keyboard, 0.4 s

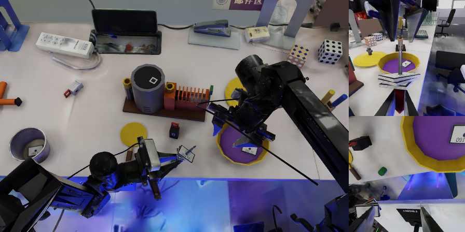R 136 680 303, -34 93 -11, 89 28 -36, 56. L 16 720 263, 95 5 31, 31 1 -95, 14. Camera 840, 1 88 47, 100 -1 0

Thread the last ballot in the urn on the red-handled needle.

R> d39 f33 w12 i3 l9 L> x14
